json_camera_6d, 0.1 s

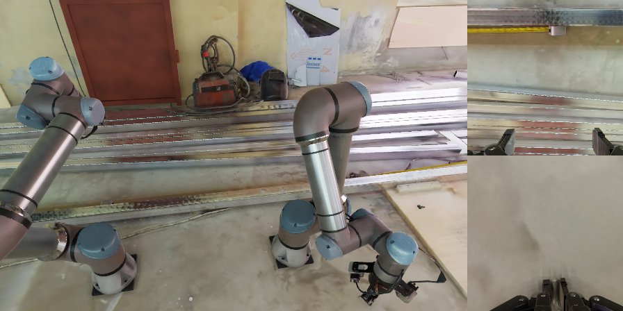R 460 485 981, 0 78 62, -82 36 -45, 13. L -540 -120 1089, -5 39 92, -99 10 -10, 88. Camera 1003, 0 -78 -62
{"right": {"position": [0.460, 0.485, 0.981], "rotation": [0.572, 0.513, -0.640, -0.820, 0.357, -0.447], "gripper": 0.013}, "left": {"position": [-0.540, -0.120, 1.089], "rotation": [0.133, 0.914, -0.384, -0.990, 0.103, -0.098], "gripper": 0.088}}

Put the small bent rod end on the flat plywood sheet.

{"right": {"position": [0.460, 0.483, 0.981], "rotation": [0.573, 0.516, -0.637, -0.819, 0.358, -0.448], "gripper": 0.013}, "left": {"position": [-0.540, -0.120, 1.089], "rotation": [0.133, 0.914, -0.384, -0.990, 0.103, -0.098], "gripper": 0.088}}
